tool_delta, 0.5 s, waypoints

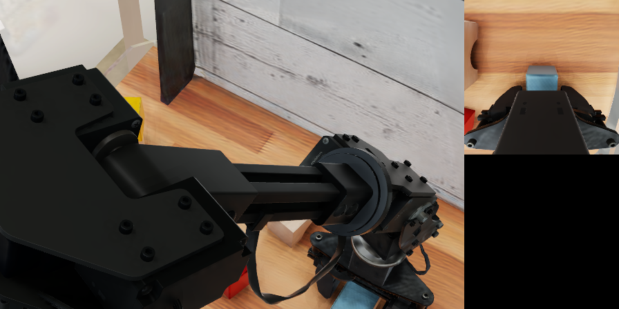R 105 592 253, 0 100 -1, 84 0 -54, 45. Camera 609, 0 83 55, 100 0 0

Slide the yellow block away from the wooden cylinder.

R499487453501500492509
